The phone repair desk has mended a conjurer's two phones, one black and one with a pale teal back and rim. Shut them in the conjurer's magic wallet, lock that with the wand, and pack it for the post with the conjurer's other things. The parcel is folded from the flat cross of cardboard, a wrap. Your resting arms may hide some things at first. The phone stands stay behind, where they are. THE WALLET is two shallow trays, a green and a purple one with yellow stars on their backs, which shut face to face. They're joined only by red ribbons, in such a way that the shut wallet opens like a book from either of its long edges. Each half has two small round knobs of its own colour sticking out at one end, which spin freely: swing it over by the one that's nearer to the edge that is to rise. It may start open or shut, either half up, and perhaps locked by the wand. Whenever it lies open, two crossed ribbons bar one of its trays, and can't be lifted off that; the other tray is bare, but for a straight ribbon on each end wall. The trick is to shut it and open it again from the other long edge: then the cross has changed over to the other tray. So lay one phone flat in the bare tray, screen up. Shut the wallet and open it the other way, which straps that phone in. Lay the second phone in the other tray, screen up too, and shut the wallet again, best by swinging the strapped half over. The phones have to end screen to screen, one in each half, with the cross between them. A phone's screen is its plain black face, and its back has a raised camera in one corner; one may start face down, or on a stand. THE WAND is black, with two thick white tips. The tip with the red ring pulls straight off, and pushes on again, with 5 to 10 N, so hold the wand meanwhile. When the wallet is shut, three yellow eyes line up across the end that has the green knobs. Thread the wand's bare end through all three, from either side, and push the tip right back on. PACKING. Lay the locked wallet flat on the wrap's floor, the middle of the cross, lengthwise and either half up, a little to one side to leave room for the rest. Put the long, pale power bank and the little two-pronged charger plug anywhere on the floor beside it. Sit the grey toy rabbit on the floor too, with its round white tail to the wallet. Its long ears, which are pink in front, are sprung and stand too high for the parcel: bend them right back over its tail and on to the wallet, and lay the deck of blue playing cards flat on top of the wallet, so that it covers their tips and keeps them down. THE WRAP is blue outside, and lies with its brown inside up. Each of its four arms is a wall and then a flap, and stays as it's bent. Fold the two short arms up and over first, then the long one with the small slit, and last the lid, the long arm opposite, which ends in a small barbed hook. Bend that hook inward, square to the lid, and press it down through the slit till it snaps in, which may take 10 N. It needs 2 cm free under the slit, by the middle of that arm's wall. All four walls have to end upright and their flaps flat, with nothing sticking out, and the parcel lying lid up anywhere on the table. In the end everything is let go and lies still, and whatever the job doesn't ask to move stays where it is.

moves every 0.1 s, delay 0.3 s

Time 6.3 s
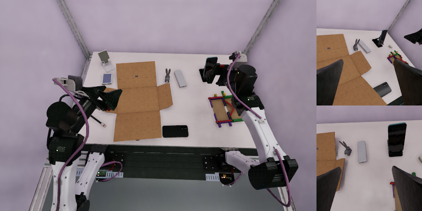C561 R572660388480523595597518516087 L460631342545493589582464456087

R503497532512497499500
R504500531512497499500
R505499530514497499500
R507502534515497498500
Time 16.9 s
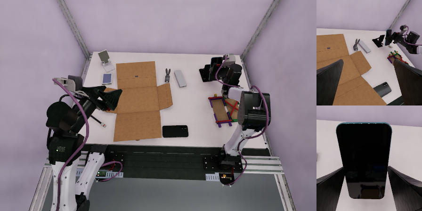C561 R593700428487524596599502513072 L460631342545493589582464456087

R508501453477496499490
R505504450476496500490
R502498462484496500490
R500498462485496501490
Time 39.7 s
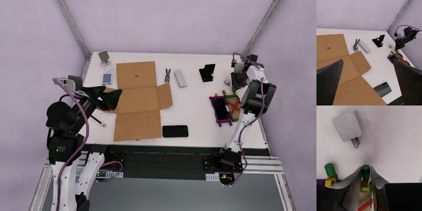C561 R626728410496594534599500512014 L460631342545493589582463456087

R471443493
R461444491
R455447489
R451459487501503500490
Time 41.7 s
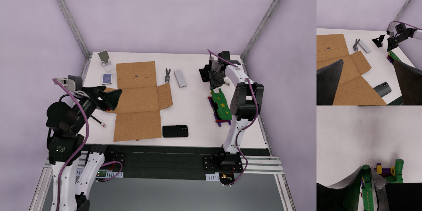C561 R587721406491593535599505514015 L460631342545493589582463456087

R506512499499503495490
R506511499499503495490
R506508499499503495490
R507505499499503495490
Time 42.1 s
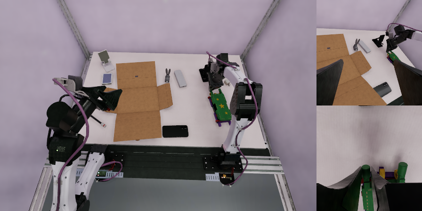C561 R586724406491593535599505514015 L460631342545493589582463456087

R507503499499503495490
R507502499499503495490
R507502498499503495490
R507502498499503495490
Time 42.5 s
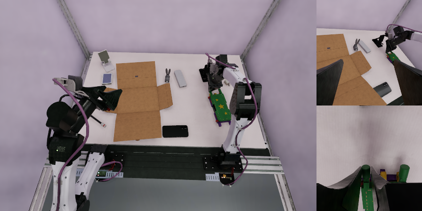C561 R586726406491593535599505514015 L460631342545493589582463456087

R507502498499503495490
R506502498499503495490
R506501498499503495490
R505501498499502496490
R505501498499502496490
R505501498499502497490
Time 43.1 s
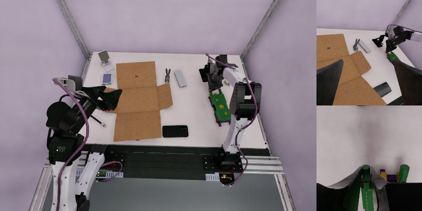C561 R586726406492593535599503513015 L460631342545493589582463456087

R505501498499502497490
R505501498499502497490
R505501498499502497490
R505501498499502497490
R504501498499502497490
R503501498
R502501498
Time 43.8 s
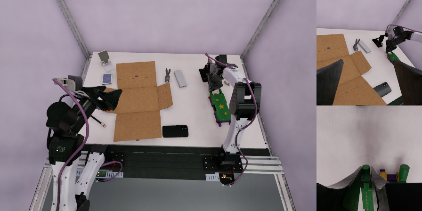C561 R587726406493593535599503513015 L460631342545493589582463456087

R501501498
R501501498
R500501498
R500501498
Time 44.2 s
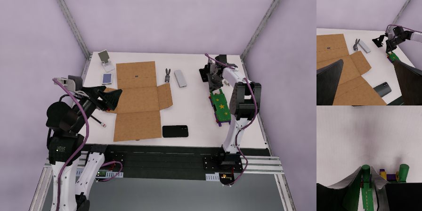C561 R587726406496594535599500512015 L460631342545493589582463456087

R500501498
R500500498
R500500498499500500523
R500500498499500500523
R500500498499500500521
R498500499
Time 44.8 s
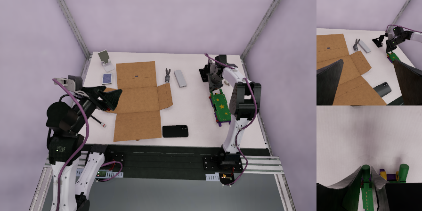C561 R588726406496594535599500511015 L460631342545493589582463456087

R497499500
R497499501
R497499501
R497493501
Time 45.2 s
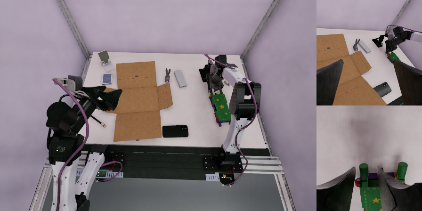C561 R589726405498594534599498511036 L460631342545493589582463456087

R497488501
R501476502500500502500
R506463506500500502500
R517458510498500501532
R524463510496499501532
R529477503492499500523
R521490495491499501500
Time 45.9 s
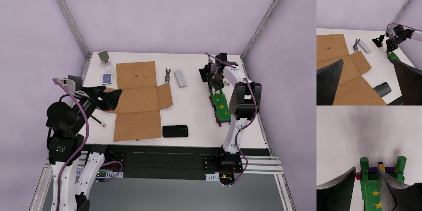C561 R589722405498595531599498511040 L460631342545493589582463456087

R515496492491497501507
R511496493493497502507
R511494498495497502506
R510493500497497502500
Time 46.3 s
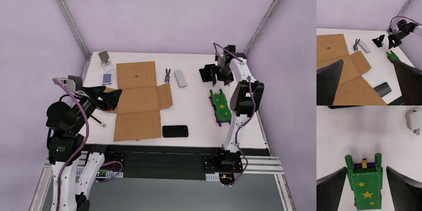C561 R598716408500596527600498508069 L460631342545493589582463456087

R511494500498498502500
R510494500498498502500
R506493502
R504495503500498502500
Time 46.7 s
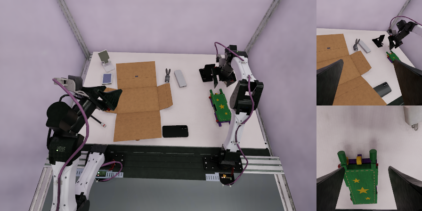C561 R601716406500598519600498509075 L460631342545493589582463456087

R503497502501498502500
R503497502501498502500
R502496503502498502500
R501496503502498502500
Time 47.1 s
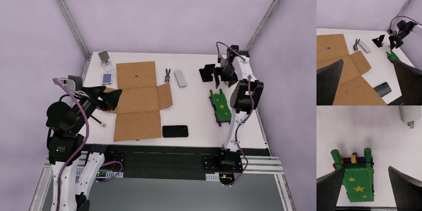C561 R603717406500599516600499509075 L460631342545493589582463456087

R500496504502498502500
R500496504502498502500
R499496504502498502500
R500496504502498502500
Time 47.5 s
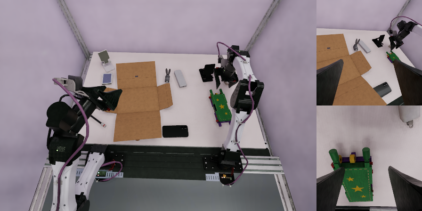C561 R604717405500599516599498510075 L460631342545493589582463456087

R500495504502498502500
R499495504502499502500
R499495504502499502500
R499495504502499502500
R499495504502499502500
R500495504502499502500
R500495504502499502500
R500494504502499502500
R500494504503499502500
R500494504503499502500
R500494504503499501500
R500494504503499501500
R500494504503499502500
R500494504503499502500
R500494504503499502500
R500494504503499501500
R499494504503499501500
R499494504503499502500
R499494504502499502500
R499494504502499502500
R499494504503499502500
R498495503502499502500
R498496502
R498496502
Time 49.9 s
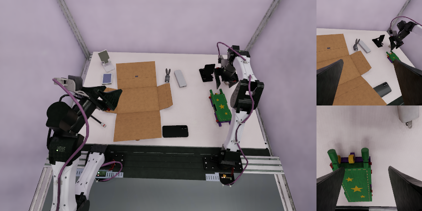C561 R604717405500599516599498510075 L460631342545493589582463456087

R497499503502499502496
R496502504502498502500
R495508504502498502465
R494514505502498502468
R494514504502498502477
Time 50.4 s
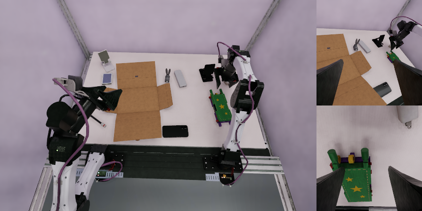C561 R604717406500599516599498510073 L460631342545493589582463456087

R495513505502498502495
R496511506503498502500
R496511506503498502500
R496510505502498502500
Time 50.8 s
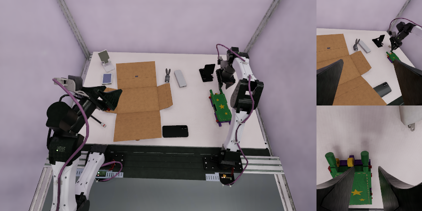C561 R604720405500599515599498510040 L460631342545493589582463456087

R496509505502498502500
R496509505502499502500
R496511504
R496512502
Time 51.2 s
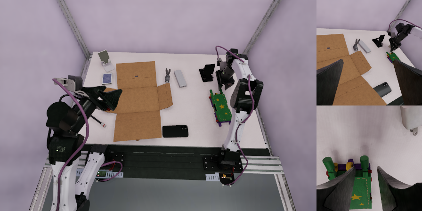C561 R604723406500599516599498511037 L460631342545493589582463456087

R496511502
R496509502
R496506503
R496505503
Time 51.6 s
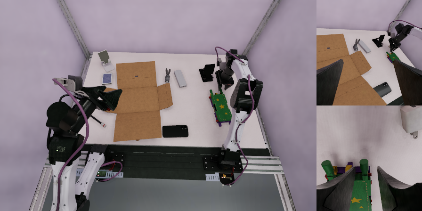C561 R604725406500599517599498511037 L460631342545493589582463456087

R496505502
R496505502
R496504502
R496504502
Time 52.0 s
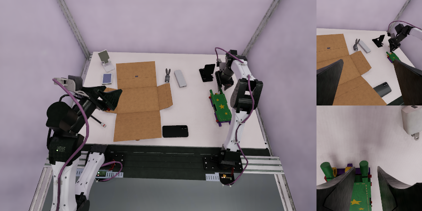C561 R604726407500599517599498511037 L460631342545493589582463456087

R496505501
R496504502
R496504502
R496504501
R496504501
R496504502
R496504502
R495504502
R496504502
R496504502
R496504502
R496504502
R496504502
R496504501
R497503500
R497502500
R498501500
R498501501
R498501501500499501463
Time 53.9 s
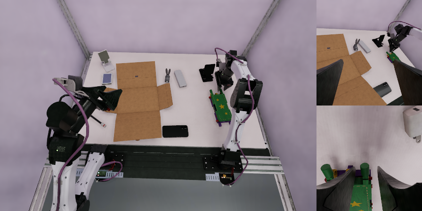C561 R604726407499598517599499511037 L460631342545493589582463456087

R498501500500499501463
R498500501501499501477
R498500501501499501487
R498501501500499501487
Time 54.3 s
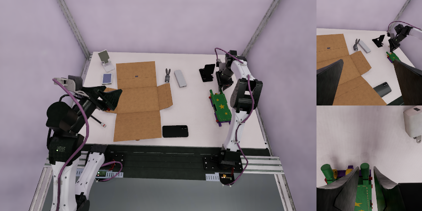C561 R604727407499599517599499511024 L460631342545493589582463456087

R498500501501499501487
R498497501
R498493500
R496485500
R495476500
R491467499
R488460499
R482458497
R477457496
